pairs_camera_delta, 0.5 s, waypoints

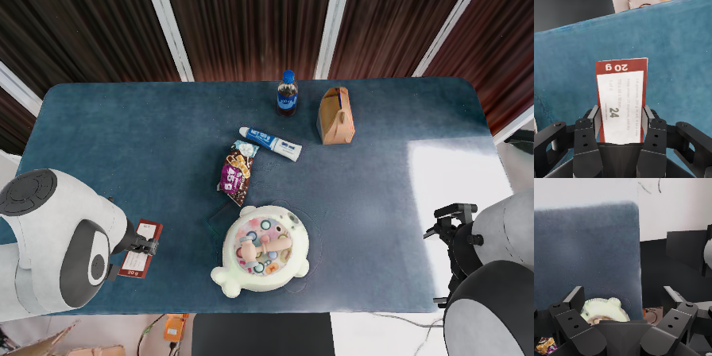R 252 134 438, 1 42 91, -7 91 -42, 85. L -285 154 653, 2 42 91, -98 -17 10, 44. Camera 767, -1 -42 -91

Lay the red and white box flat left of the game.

L: position x=-4 y=+19 z=+46 rotation rx=+0.5 ry=-0.6 rz=+0.1 grip=-1
